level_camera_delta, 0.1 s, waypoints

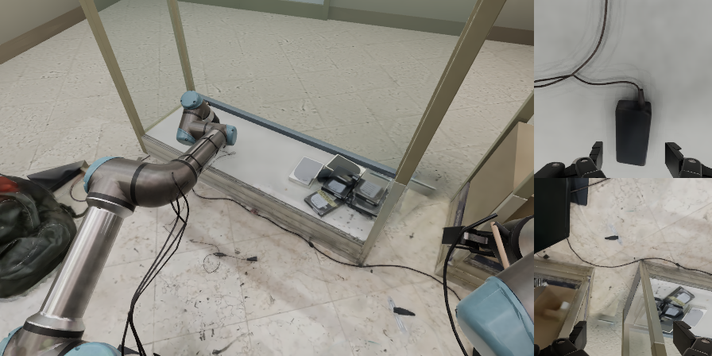R 360 459 247, 18 87 46, -95 3 32, 88. L -210 910 1079, 23 88 41, -91 5 41, 66. Camera 1088, 0 75 66, 100 0 0

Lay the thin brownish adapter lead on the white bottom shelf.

L508500495499499500499
